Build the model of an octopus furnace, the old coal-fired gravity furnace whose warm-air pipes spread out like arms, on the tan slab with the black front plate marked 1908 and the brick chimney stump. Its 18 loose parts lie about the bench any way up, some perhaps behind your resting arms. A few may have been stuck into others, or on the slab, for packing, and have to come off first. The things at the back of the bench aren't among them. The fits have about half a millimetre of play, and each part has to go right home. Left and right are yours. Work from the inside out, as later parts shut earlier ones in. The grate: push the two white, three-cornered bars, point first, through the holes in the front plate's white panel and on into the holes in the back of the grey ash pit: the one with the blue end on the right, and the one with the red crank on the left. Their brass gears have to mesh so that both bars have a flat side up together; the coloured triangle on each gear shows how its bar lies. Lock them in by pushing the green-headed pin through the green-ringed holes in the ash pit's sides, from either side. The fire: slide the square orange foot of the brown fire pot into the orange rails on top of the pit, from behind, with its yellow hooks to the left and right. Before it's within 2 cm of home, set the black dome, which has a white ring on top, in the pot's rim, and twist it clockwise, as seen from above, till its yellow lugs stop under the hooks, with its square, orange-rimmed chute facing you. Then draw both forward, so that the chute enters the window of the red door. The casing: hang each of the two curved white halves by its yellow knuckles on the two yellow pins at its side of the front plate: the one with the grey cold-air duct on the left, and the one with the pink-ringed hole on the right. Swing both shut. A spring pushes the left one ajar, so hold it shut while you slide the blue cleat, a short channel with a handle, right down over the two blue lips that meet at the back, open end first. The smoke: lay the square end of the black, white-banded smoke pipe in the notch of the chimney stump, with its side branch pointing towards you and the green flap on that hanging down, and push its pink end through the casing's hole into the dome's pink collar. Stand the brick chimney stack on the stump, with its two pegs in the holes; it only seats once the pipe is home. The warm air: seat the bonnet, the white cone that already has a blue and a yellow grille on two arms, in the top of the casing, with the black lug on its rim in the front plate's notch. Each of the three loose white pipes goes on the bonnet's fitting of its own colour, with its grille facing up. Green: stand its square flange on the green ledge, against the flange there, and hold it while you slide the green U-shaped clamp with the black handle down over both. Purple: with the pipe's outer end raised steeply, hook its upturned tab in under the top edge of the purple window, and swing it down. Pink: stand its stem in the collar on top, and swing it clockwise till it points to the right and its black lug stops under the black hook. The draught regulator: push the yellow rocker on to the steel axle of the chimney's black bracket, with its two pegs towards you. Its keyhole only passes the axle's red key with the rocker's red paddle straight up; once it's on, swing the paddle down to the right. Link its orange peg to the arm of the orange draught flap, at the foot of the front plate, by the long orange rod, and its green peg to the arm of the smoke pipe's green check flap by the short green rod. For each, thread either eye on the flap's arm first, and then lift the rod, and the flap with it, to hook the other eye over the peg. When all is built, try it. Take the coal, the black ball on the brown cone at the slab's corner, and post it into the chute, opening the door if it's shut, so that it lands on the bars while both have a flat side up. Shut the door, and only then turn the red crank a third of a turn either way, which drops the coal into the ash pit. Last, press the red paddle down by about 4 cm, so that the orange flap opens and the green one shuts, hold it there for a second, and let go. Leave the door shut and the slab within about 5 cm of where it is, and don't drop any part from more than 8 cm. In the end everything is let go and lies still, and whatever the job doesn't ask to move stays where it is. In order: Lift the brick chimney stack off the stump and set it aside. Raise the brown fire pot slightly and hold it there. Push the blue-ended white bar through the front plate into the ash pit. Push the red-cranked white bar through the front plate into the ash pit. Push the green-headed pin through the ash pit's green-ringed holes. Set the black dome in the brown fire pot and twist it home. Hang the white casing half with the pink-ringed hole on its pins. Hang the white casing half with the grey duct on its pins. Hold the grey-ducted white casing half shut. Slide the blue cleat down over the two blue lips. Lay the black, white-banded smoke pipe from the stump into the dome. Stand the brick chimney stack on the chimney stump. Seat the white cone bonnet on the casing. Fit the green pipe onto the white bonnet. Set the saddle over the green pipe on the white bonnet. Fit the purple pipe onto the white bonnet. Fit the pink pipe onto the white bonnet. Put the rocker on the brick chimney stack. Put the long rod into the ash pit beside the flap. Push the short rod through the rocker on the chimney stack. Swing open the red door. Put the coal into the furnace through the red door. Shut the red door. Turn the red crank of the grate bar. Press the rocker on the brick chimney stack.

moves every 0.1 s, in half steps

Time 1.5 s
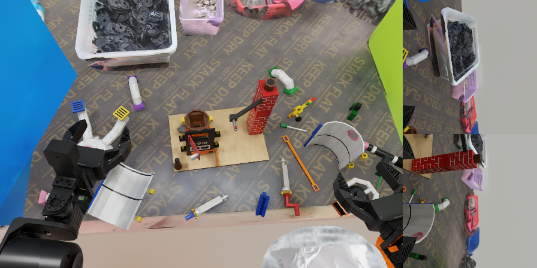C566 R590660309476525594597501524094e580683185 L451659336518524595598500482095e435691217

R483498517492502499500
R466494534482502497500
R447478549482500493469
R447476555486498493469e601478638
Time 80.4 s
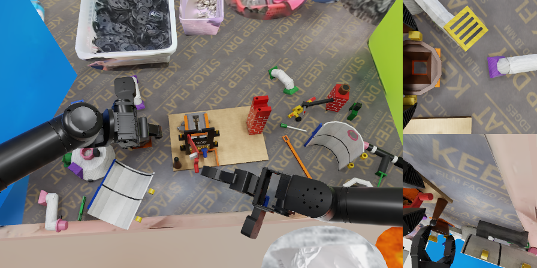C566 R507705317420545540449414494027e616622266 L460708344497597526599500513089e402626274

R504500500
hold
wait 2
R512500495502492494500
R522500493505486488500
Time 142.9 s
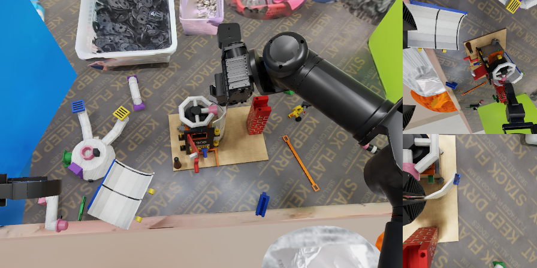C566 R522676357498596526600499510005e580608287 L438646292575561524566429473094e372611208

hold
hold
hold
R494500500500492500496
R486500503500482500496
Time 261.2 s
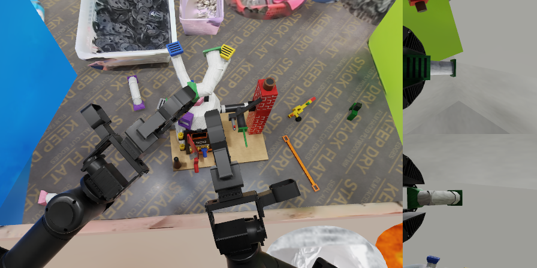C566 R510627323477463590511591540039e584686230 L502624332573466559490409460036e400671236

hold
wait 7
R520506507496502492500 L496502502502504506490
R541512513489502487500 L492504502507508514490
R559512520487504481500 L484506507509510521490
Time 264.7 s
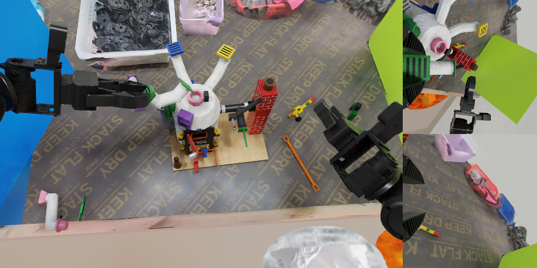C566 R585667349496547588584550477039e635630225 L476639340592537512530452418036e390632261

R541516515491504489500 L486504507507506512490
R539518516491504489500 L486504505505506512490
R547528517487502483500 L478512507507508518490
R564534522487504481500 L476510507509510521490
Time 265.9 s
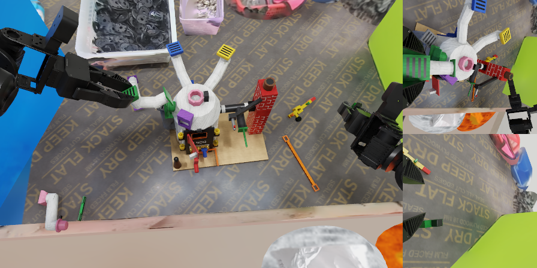C566 R613687358518565574592514465039e631638234 L465645343576565505527476407036e392621265

R535524516491502489500e485524521 L486506505507506512490
R533524514491502489500 L486506505507506512490
R545530519491504487500 L478510507507508518490
R549536519489504485500 L478508507509508517490
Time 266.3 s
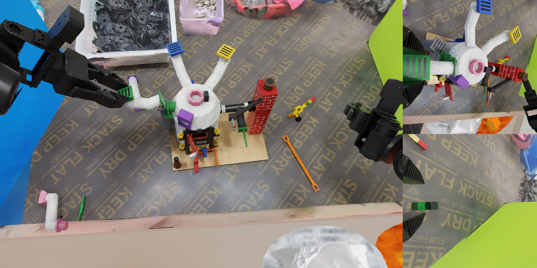C566 R621694361526568569593502462039e628642238 L462647344569573505523484404036e392618266

R533526514491502489500 L486506507507506514490
R515510509 L482510505509510519490
R502500504 L478510507514514527490
R498496502 L496514506509512521490
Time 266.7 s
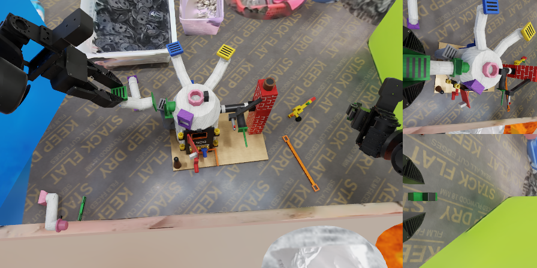C566 R625696362529569567592498462039e626643241 L458648345559581506518494402036e393616267

R498496502 L512516503505508512490e513506511
R498496502 L514516503502504508490
R498496502 L512512501502502506490
L510508503
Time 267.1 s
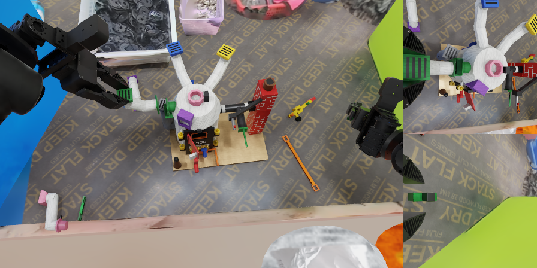C566 R625696362529569567592498462039e626643241 L461651346553585506514498401036e395617269

L508510503502502504490
L506510504502502504490
L508510501502502504490
L506508502502502504490
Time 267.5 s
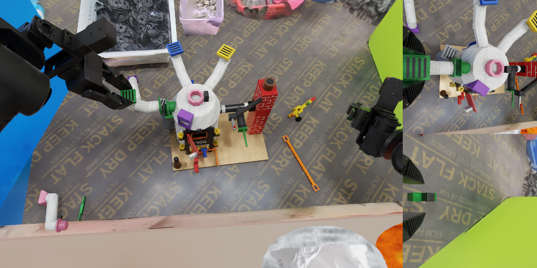C566 R625696362529569567592498462039e626643241 L462653346551586506513500401036e396617270

L504506502
hold
hold
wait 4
L504504502
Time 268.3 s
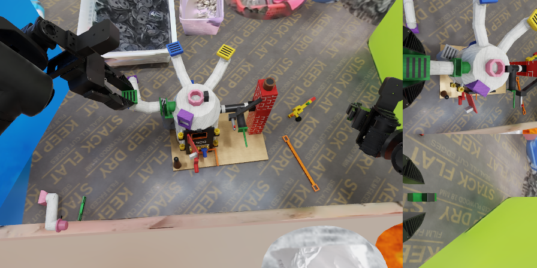C566 R625696362529569567592498462039e626643241 L463654347550586506512500401036e396617270

L508506501
L510510501
L512510499498500498490
L508508499
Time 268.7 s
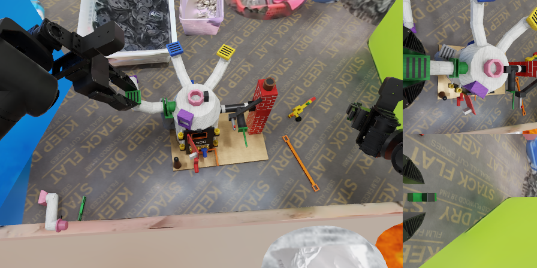C566 R625696362529569567592498462039e626643241 L465655347550586506512500401036e397617271

hold
L504500500
L510500501
L510500499
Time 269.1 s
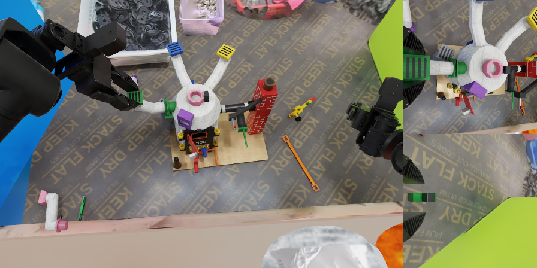C566 R625696362529569567592498462039e626643241 L466656347550586506512500401036e398618271

L504500500
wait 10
L498498500
L494498500
L494498500
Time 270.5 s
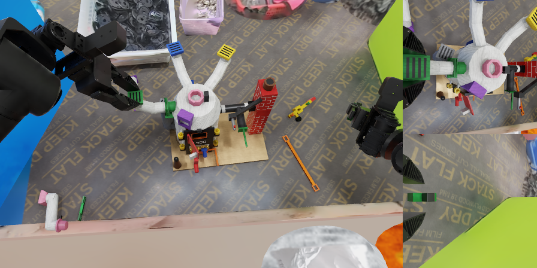C566 R625696362529569567592498462039e626643241 L466656347551586506512499401036e398618271

L496498500
L500500502
L506500502
L506500502
L504500502
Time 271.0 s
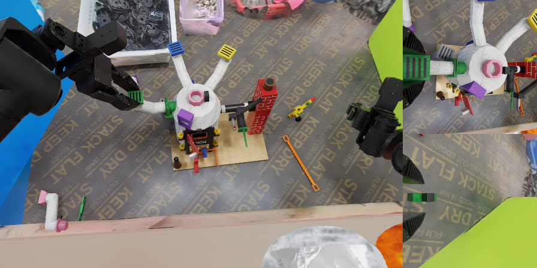C566 R625696362529569567592498462039e626643241 L466656347551586506513499401036e398618272

hold
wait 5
R502506506
R505512514500500502500
R509520517
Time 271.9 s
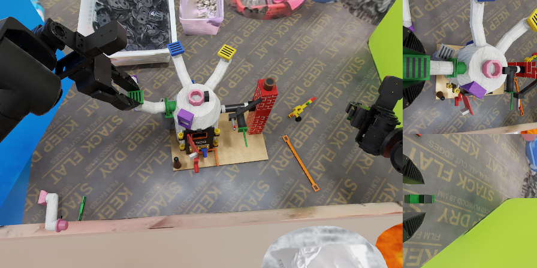C566 R625697364528568567593499462039e625644243 L466656347551586506513499401036e398618272

R511522517
R509522515
R506514508
R506512506
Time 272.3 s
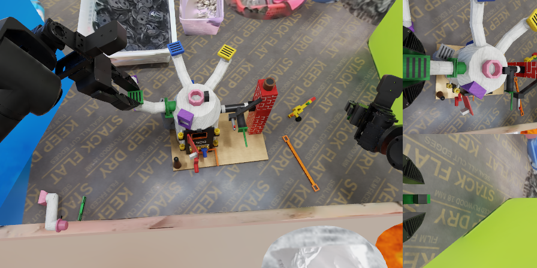C566 R626700367528569567592499462039e623645245 L466656347551586506513499401036e398618272

R506512508
R504514508
R504512506
R506512506498500500500
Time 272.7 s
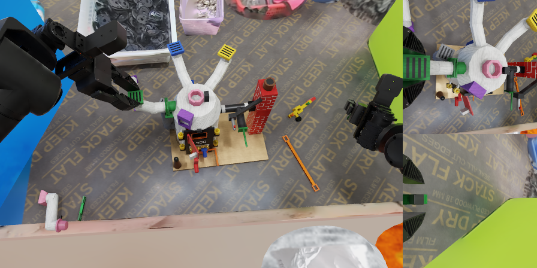C566 R626701369528569567592499462039e622646247 L466656347551586506513499401036e398618272

R506512506
R506510506
R502506502500502500461
R502504500500502500461
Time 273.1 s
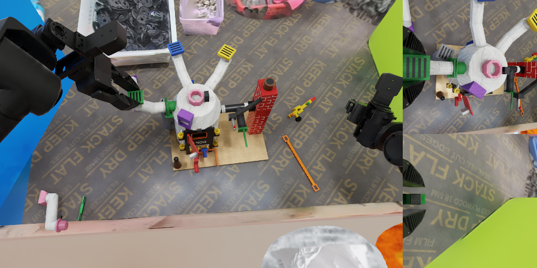C566 R627702370528569567592499462030e621646248 L466656347551586506513499401036e398618272

R502504498498500500470
R502504498498500500486
R502504498500500500486
R502504498500500500485
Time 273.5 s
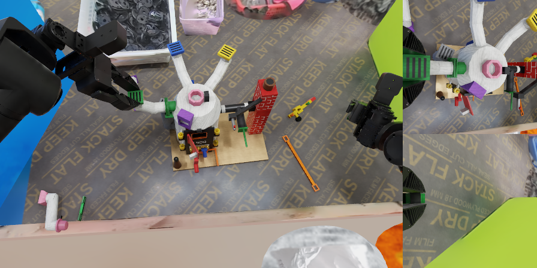C566 R627702370528569567592499462015e621646248 L466656347551586506513499401036e398618272

R502504498
R502504498
R502504498
R502504498
R502504498
R500504498
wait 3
R498476496
R494452494
R471416484502498500490
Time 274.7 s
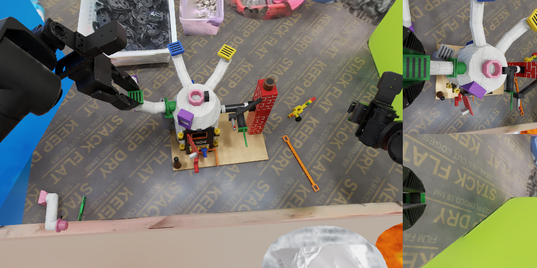C566 R627700368528571565592498462015e622645247 L466655347551586506513499401036e398618272

R448394475504496500490
R434398464504492500490
R427408458504490500490
R427410454504492500490e513490479
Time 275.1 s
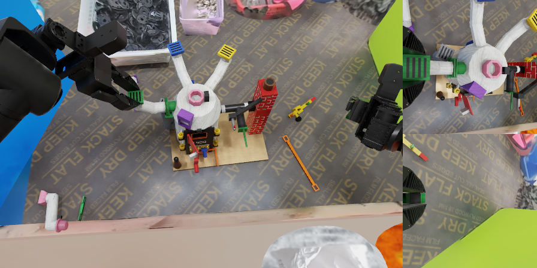C566 R614680359526570566594498465015e627639242 L466655347551586506513499401036e398618272

R425410455504492500490e507494488
R421412457504492502490
R421412457502492500490
R426426471504492500490
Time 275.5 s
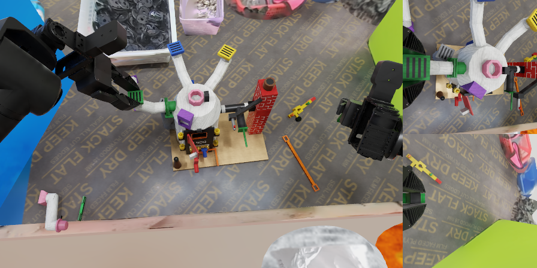C566 R599665350522571567595498470015e628638242 L466655347551586506513499401036e398618272

R431440484504492502490
R433452486502492502490
R455466493504494500490e499482514
R453468493504494500490e499478514
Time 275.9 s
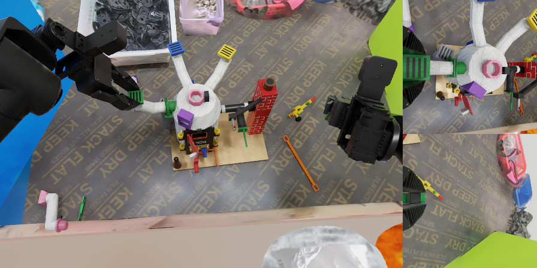C566 R588658347519570569597499474015e626637245 L466655347551586506513499401036e398618272

R445464489
R427458491502494502490
R447470493502494502490e495482520
R451470493502494502490e497472518
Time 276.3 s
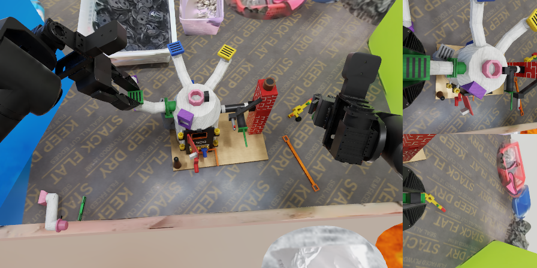C566 R577654345516570569597500477015e625636250 L466655347551586506513499401036e398618272

R447464489502494500490
R431460488502492500490
R451470493e499452518
R453470493502496500490
